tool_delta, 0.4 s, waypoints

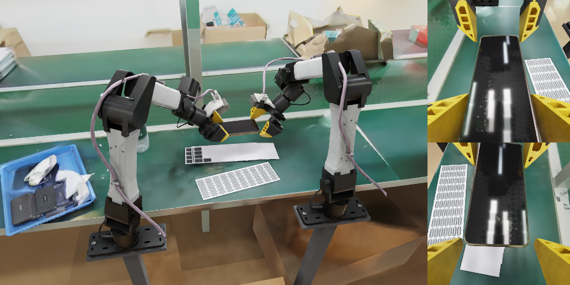R 160 647 870, -67 73 -15, -25 -2 97, 93. L 31 641 841, 80 58 16, 21 -2 -98, 77. Camera 754, 0 64 77, 100 0 0

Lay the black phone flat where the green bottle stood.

R543499541501500505501 L501500499500500500489
